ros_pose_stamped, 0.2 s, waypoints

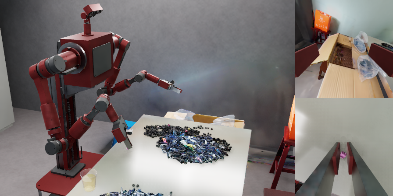R 383 -298 32, 40 15 -91, 34 -94 -1, 11. L 465 421 116, 94 0 -34, 10 -95 28, 92. Camera 983 -1680 849, -32 88 -34, 94 34 0
right_pose: {position: {x: 0.3828, y: -0.2979, z: 0.0320}, orientation: {x: -0.962, y: -0.165, z: -0.213, w: 0.039}}
right_gripper: {position: 0.0114}
left_pose: {position: {x: 0.4647, y: 0.4210, z: 0.1156}, orientation: {x: 0.810, y: 0.123, z: 0.567, w: 0.088}}
left_gripper: {position: 0.0918}

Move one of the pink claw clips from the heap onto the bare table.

right_pose: {position: {x: 0.3836, y: -0.2963, z: 0.0212}, orientation: {x: -0.962, y: -0.166, z: -0.211, w: 0.040}}
right_gripper: {position: 0.0210}
left_pose: {position: {x: 0.4647, y: 0.4217, z: 0.1157}, orientation: {x: 0.810, y: 0.123, z: 0.567, w: 0.087}}
left_gripper: {position: 0.0916}
